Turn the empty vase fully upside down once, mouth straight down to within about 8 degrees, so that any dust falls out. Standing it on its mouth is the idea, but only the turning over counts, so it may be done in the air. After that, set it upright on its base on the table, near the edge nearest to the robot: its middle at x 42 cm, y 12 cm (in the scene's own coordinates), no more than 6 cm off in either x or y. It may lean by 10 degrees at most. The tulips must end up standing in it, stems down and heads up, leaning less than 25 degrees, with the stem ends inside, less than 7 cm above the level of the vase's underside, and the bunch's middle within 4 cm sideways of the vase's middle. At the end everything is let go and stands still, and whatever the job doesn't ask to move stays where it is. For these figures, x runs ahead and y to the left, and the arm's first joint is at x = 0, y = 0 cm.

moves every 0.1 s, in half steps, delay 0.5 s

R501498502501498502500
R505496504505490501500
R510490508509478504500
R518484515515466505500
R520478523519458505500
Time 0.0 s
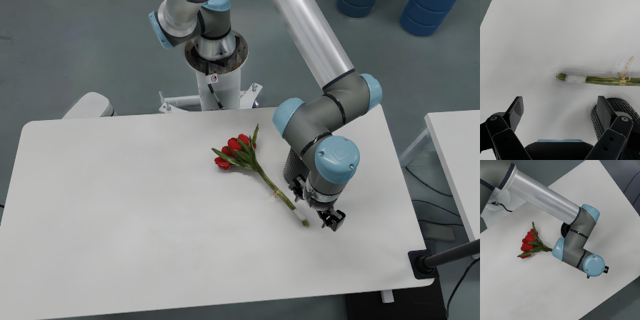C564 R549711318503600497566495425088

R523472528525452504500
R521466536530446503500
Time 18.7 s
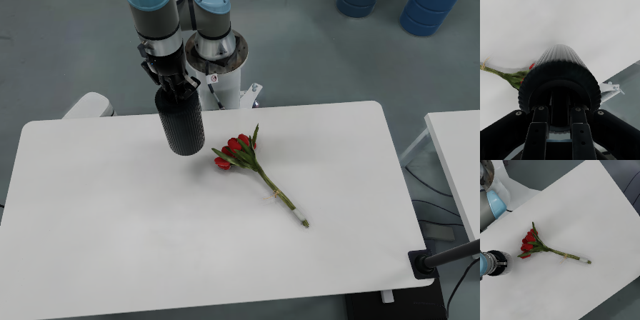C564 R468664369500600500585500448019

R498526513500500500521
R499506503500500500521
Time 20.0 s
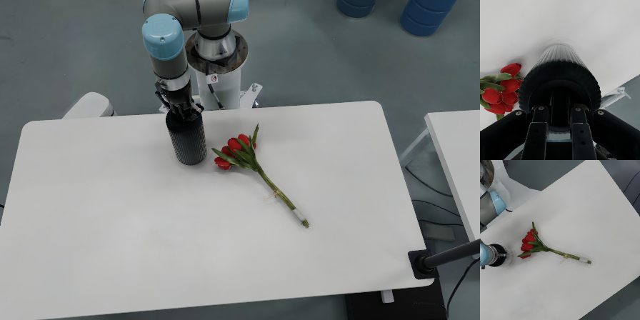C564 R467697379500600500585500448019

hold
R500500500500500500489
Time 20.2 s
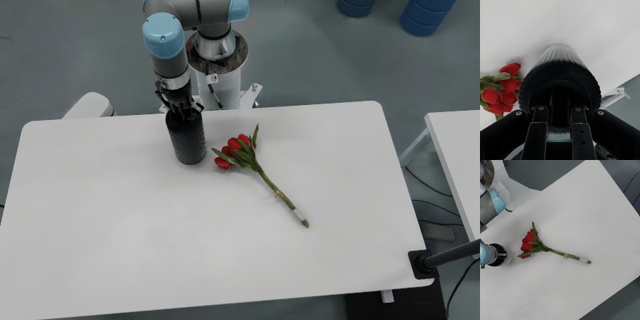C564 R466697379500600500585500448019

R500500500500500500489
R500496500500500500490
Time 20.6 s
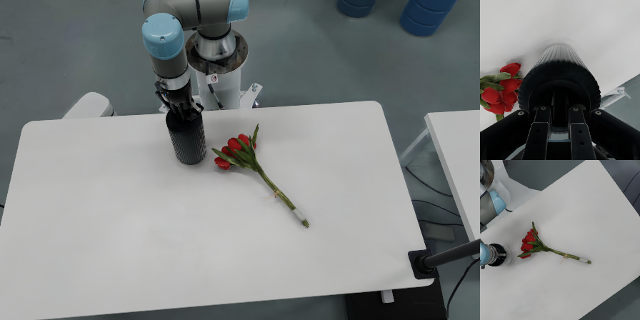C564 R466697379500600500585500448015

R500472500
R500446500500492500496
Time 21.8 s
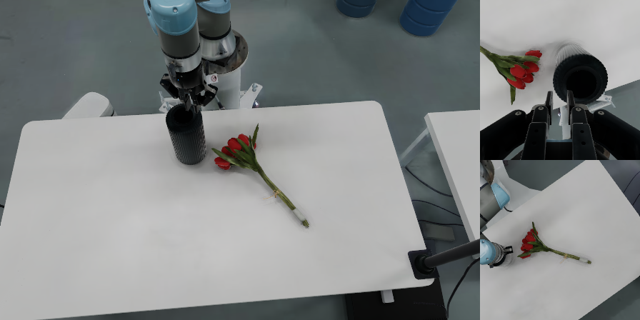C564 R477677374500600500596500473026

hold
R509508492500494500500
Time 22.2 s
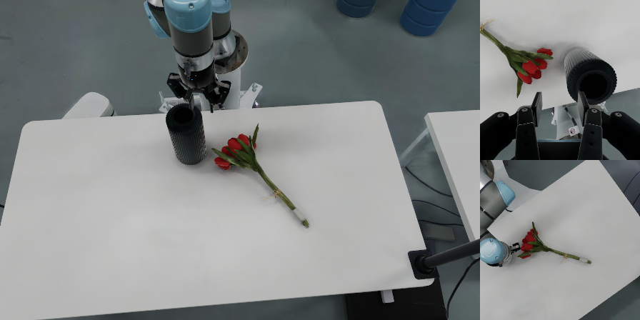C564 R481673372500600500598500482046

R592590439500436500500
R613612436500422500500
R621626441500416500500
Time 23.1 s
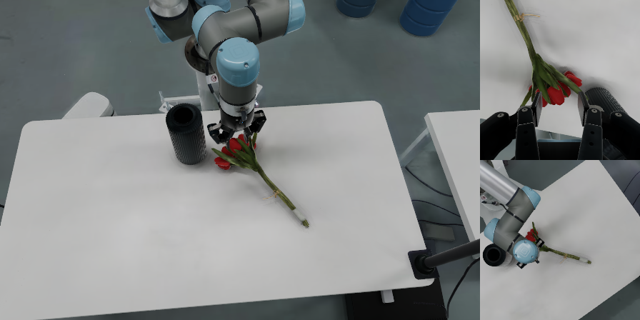C564 R505696358500600499593500537046

hold
hold
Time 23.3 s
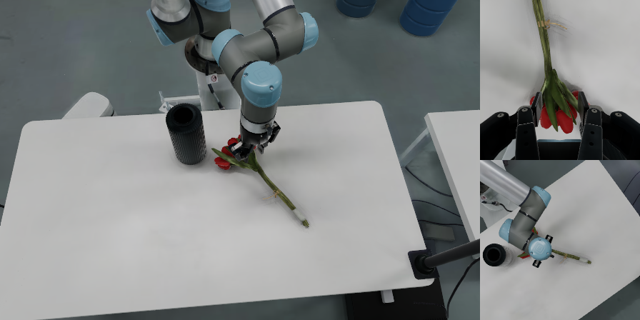C564 R515706355500600500581501558046

hold
hold
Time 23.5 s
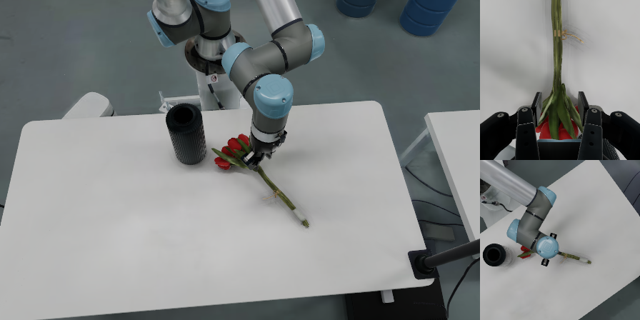C564 R520711354500600500574500567046

R502532499
R502598496
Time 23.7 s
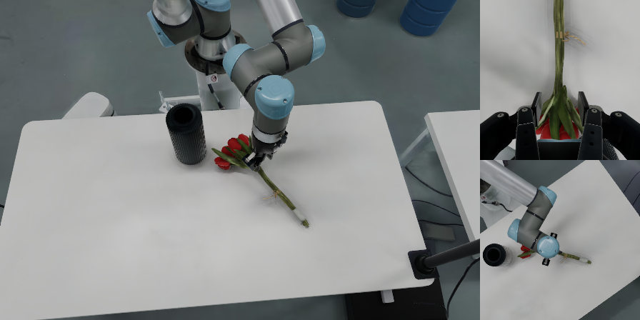C564 R520712354500600500574500567046

R500654500
R496644505
R496576505
R497520502
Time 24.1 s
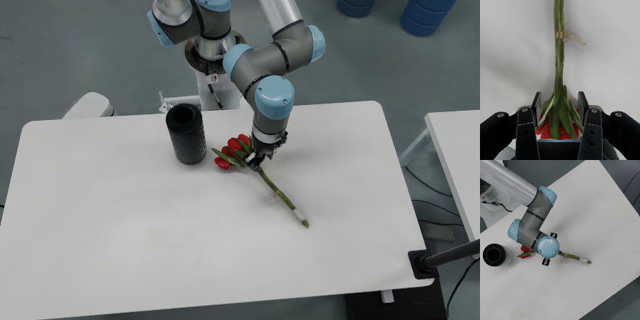C564 R520712354500600500574500567046

hold
hold
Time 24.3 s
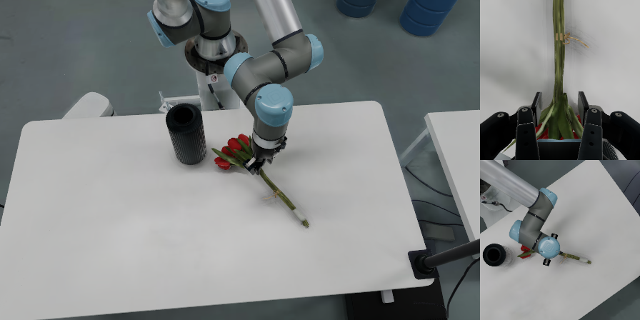C564 R520722353500600500574500567046

hold
R498498501498500501460
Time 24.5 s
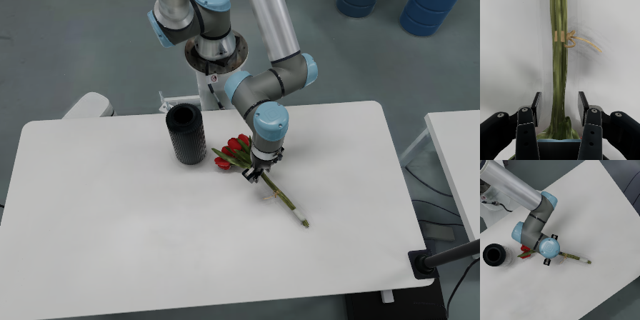C564 R520735354500600500574500567046

R500498500498500501460
R500500500500500500460
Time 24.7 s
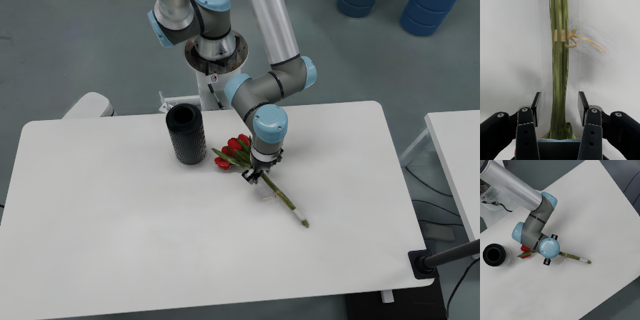C564 R520736354500600501574500567046

R502500499500500500472
R500500500500500500485
R500500500500500500487
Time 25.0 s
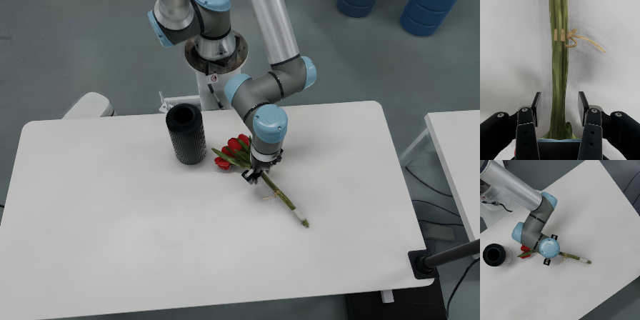C564 R520736354500600501574500567046

R500500500500500500488
R500500500500500500488
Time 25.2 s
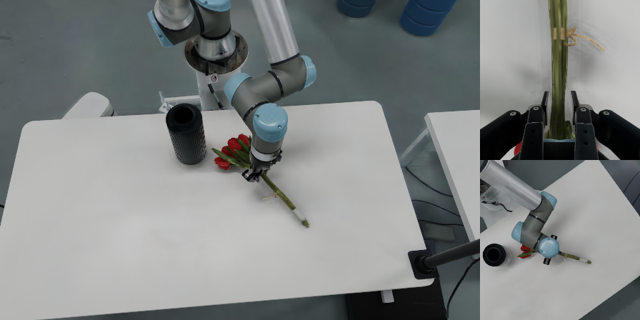C564 R520736354500600500574500567022

R500484500
R500470500
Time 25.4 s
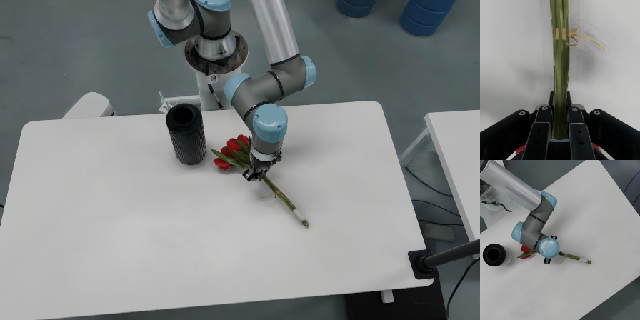C564 R520736354500600500574500567013

R502438499
R501416497
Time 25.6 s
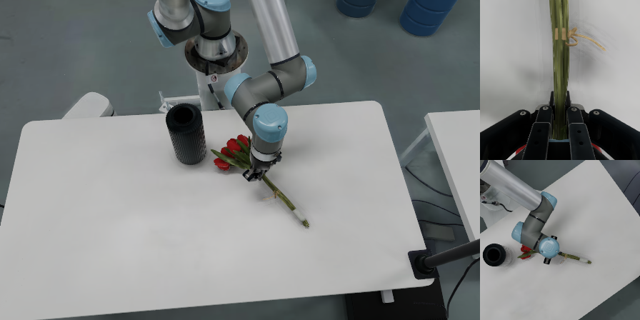C564 R520736354500600500574500567012

R501400497
R502402499
R502424499
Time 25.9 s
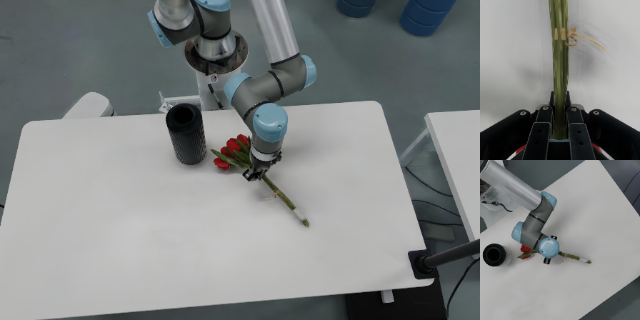C564 R520735354500600500574500567012

R502442499
R501472497
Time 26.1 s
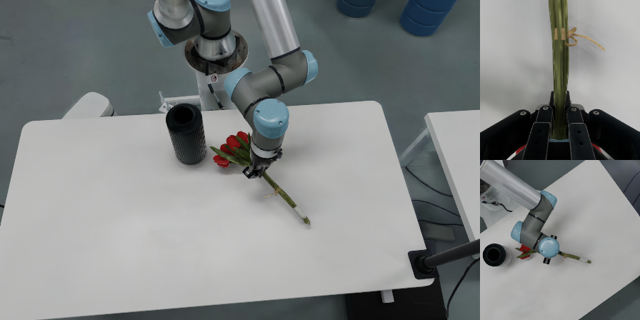C564 R520729354500600500574500567012

R501486497
hold
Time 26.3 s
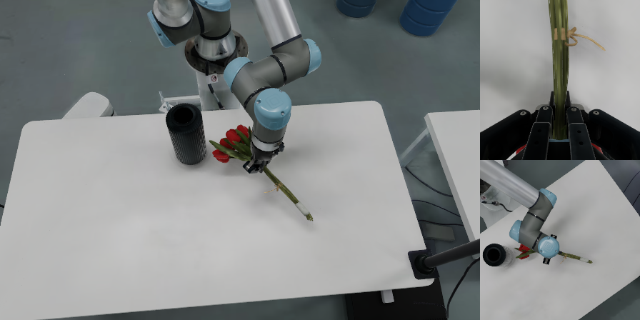C564 R520720354500600500574500567012

hold
R502472499
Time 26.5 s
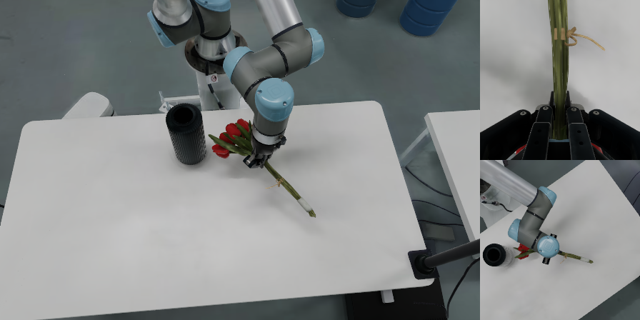C564 R520714354500600500574500567012

R502448499
R495408503501498502490
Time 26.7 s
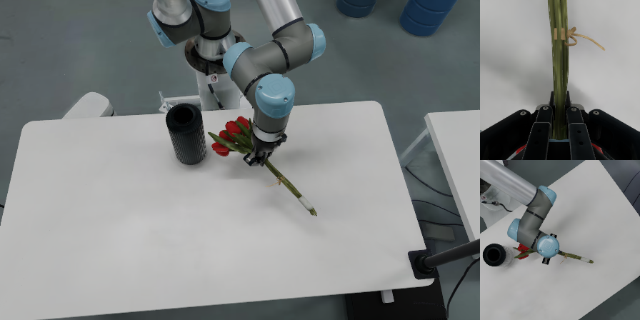C564 R520711354500600500574500567012

R490390506500496504490
R463388520506490518490
R439406531507486528490
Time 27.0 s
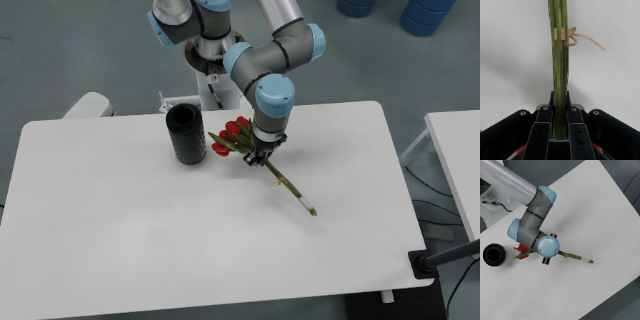C564 R520711354500600500574500567012

R420418542511482538490
R419420543509480539490
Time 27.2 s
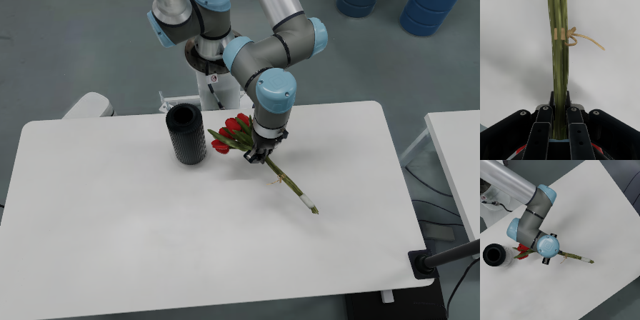C564 R520705354500600500574500567012

R417420544512480540490
R417420544512480540490
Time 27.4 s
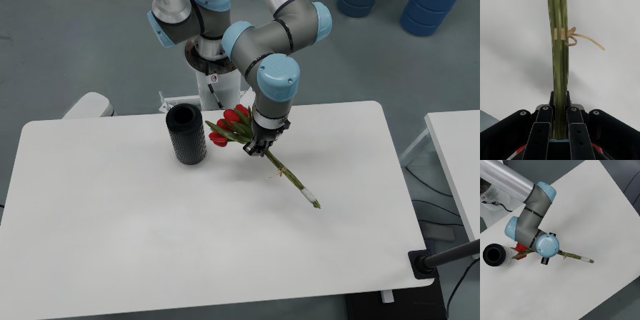C564 R518695355497600501573501569012

R417420544512480540490
R417420544510480541490
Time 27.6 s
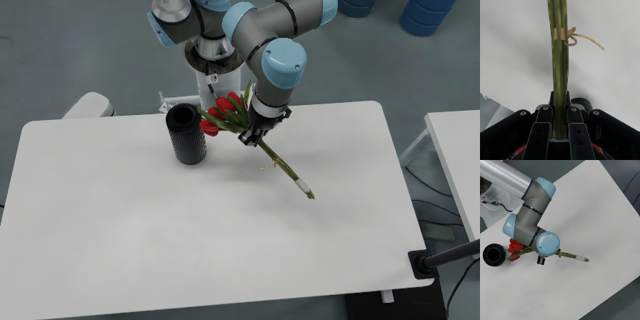C564 R512687358487599504569506572012

R416422542510480541490
R417420544512480540490
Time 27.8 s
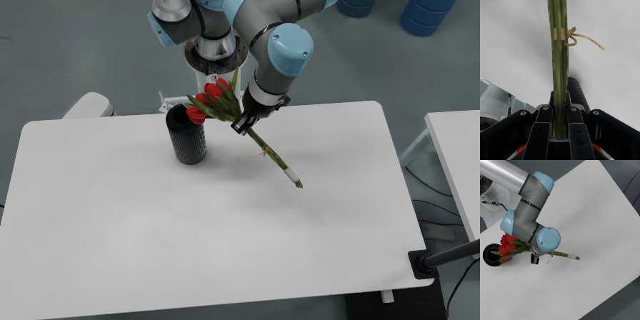C564 R504680362474596506563512577012

R417420544512480540490
R417420544512480540490
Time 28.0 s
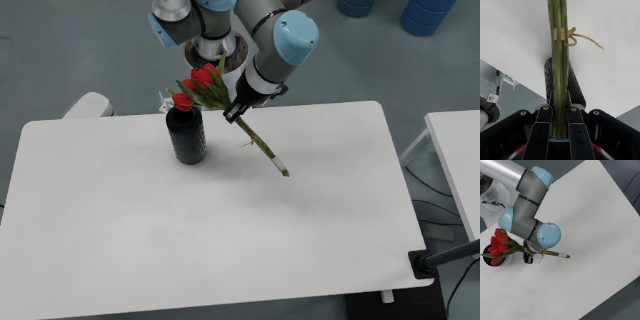C564 R497672366462592508556517581012

R416420542510480541490
R417420544512480540490
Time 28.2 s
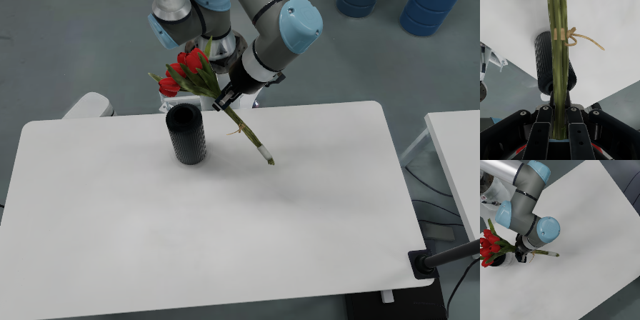C564 R489665370450586508549521585012

R424426540512480540490
R429434537512480540490
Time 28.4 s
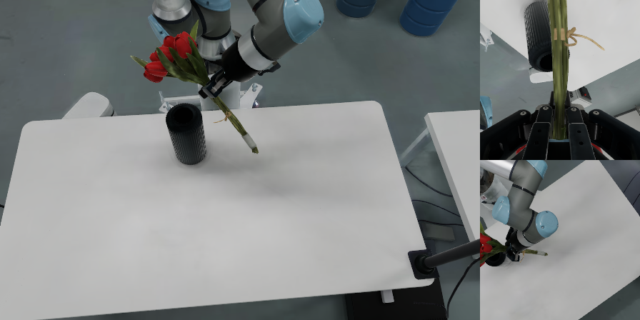C564 R481658374438578507540523589011

R455458522510480541490
R478478510510480541490
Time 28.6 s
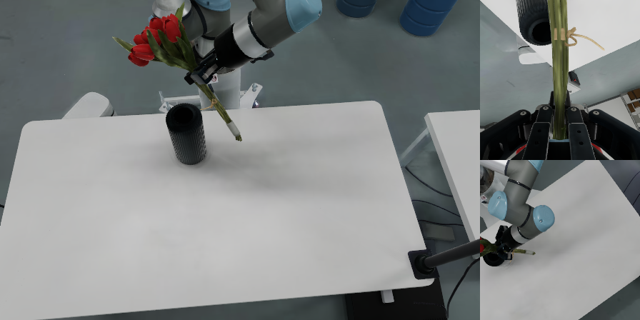C564 R473651378429570506531525592011

R498494501512480540490
R499498498513480541490
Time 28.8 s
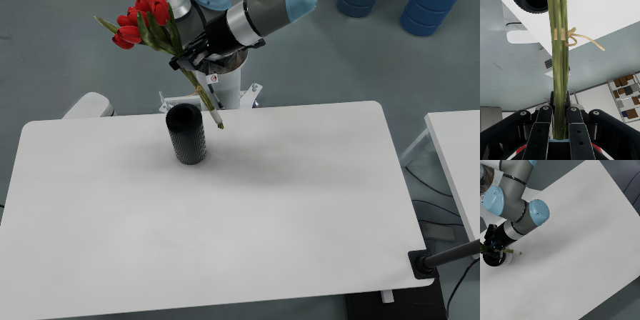C564 R466643382420560503522525594011

R499500498510484533490
R499500498506488526490
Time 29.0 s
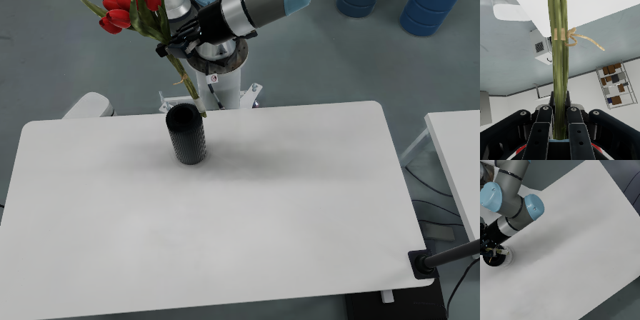C564 R460638385413549500513523596011

R500500500504494514490
R502500499501496506490
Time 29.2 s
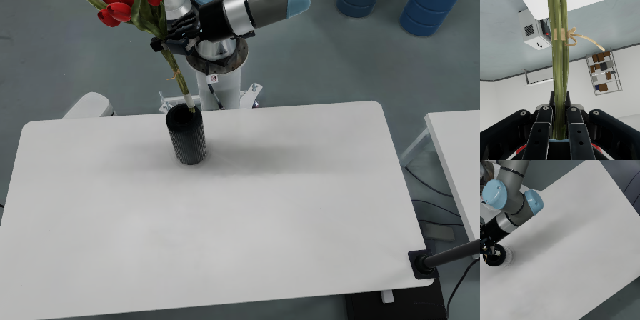C564 R458636386407538496504522598011

hold
hold
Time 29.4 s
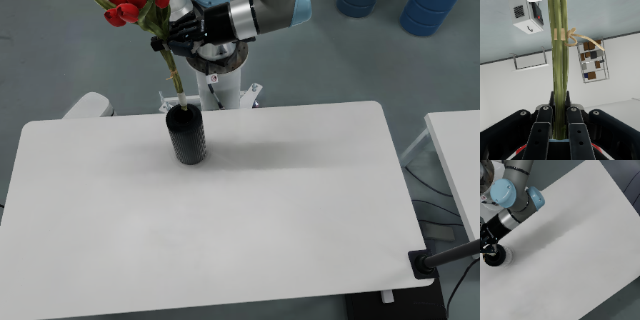C564 R458636386404526491496518598011

hold
hold
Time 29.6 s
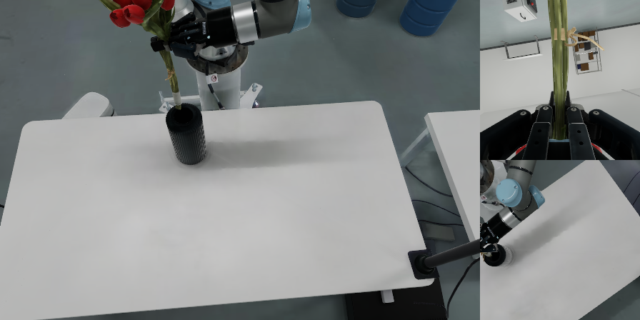C564 R458635386403519488491516598011

R503514498
R511554487504500500490
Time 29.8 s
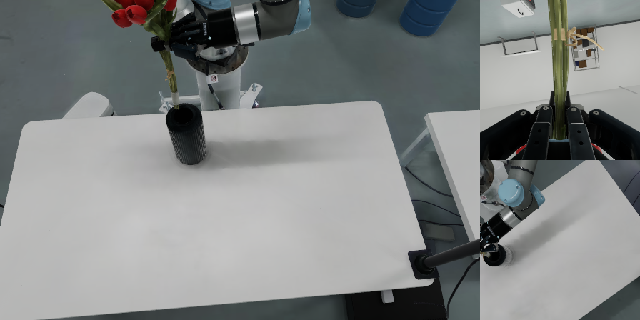C564 R458635386402518487490515598011

R518606475507500500490
R519652470510500501490
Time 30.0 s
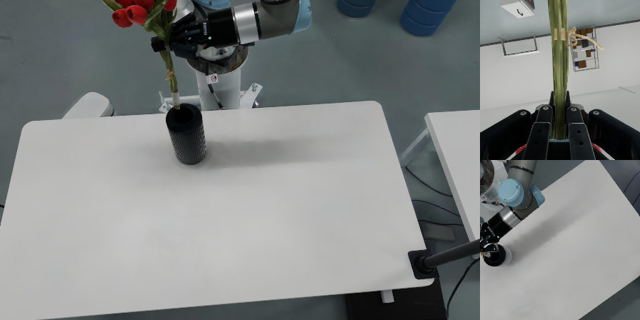C564 R458635386402518487490515598011

R514676476509500499490
R504682484509500499490
R494668494509500499490
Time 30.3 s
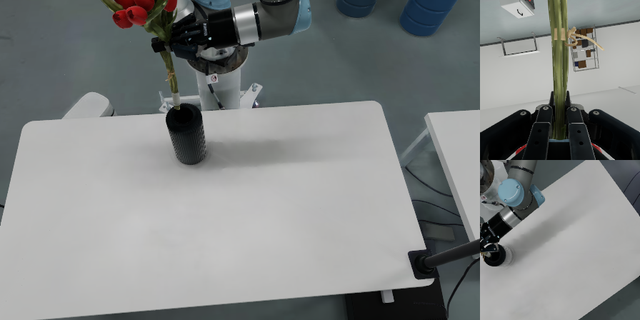C564 R459637385402518487490515598011

R489634502508500502490
R489586504507500500490
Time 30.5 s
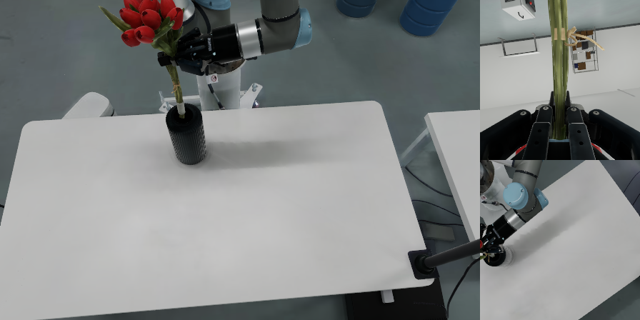C564 R460648383403518487490512599011

R493538504
R497510502
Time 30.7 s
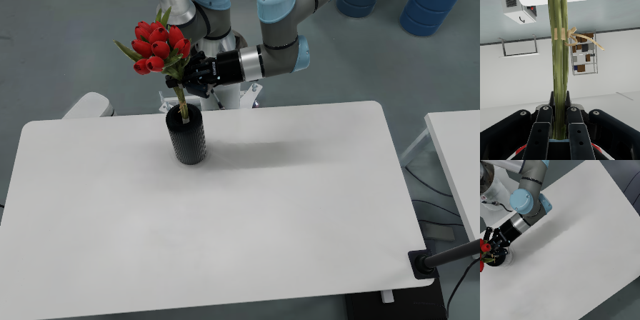C564 R462664381403519488490510599011

hold
hold
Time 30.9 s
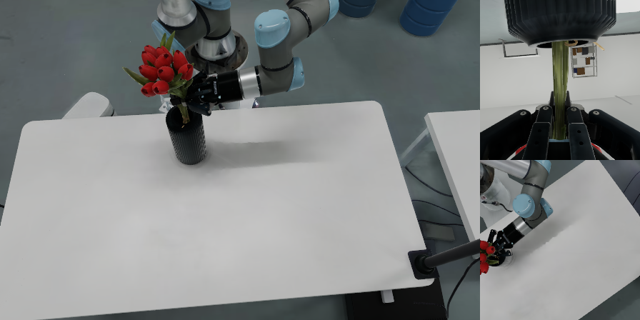C564 R461679380403519488489507599011

hold
R500500500500502500540
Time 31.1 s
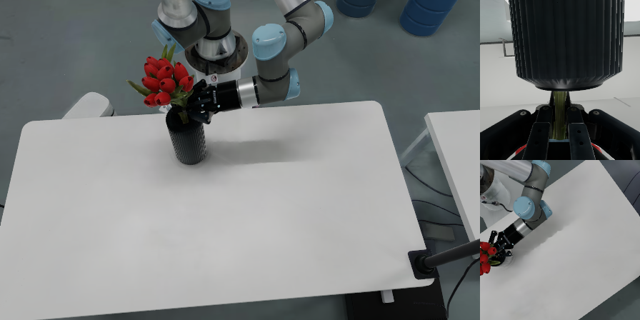C564 R460686381403519488489505599011

R500500500500502500540
R500498500500500500540
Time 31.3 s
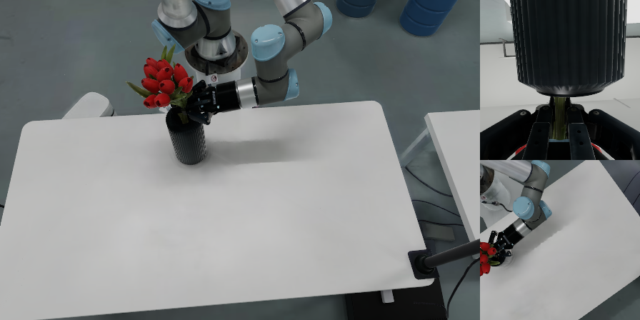C564 R460687381403520489489505599011

R500498500500500500540
R500498500500500500540
R500498500500500500539
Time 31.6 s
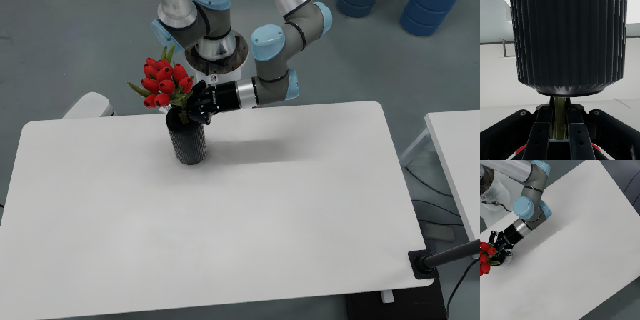C564 R460687381403520489489505599011

R500498500500500500525
R499498498500500500513
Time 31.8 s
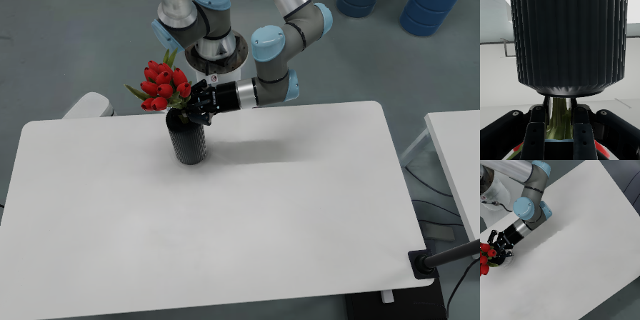C564 R460687381403520489490505599030

R510492501
R522486501
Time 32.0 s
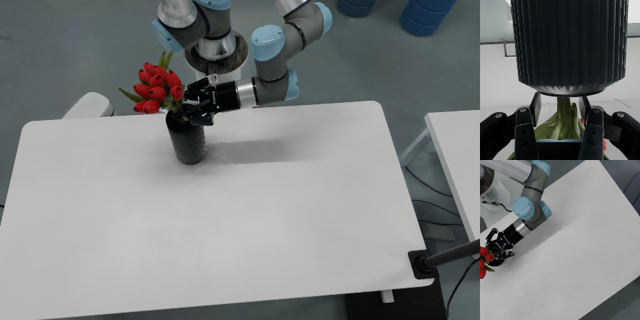C564 R460687381403519489490505599056

R550468506
R567456507
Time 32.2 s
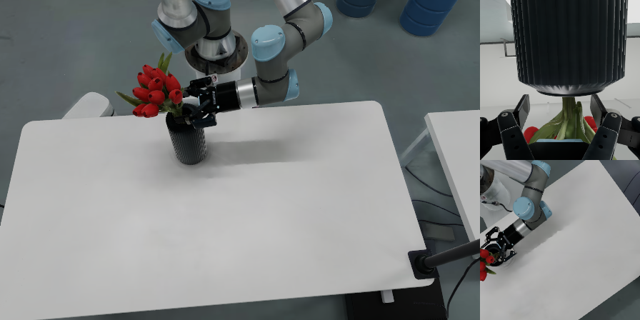C564 R460687381403520489490505599081

R584444509
R586442508
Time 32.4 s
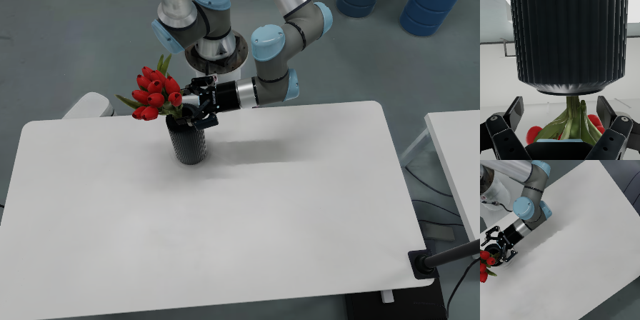C564 R460686381403519489490505599087

R586444508
R581446508
